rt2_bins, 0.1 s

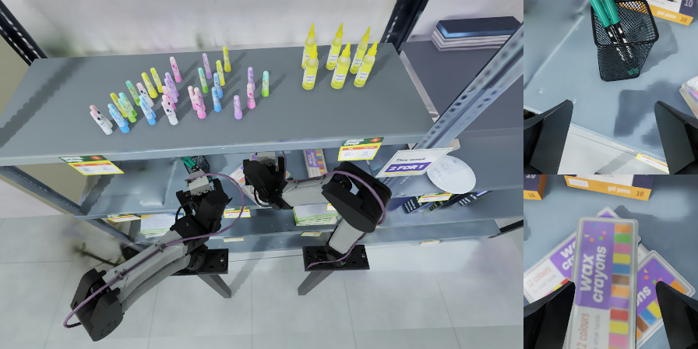R 307 -2 84, 91 5 -41, 6 -100 2, 86. L 218 216 96, 90 34 -28, 35 -94 1, 86. Camera -199 15 880, 52 -1 -85, -3 -100 -1

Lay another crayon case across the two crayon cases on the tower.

0 128 130 127 128 128 127 0 128 129 128 128 128 128 0
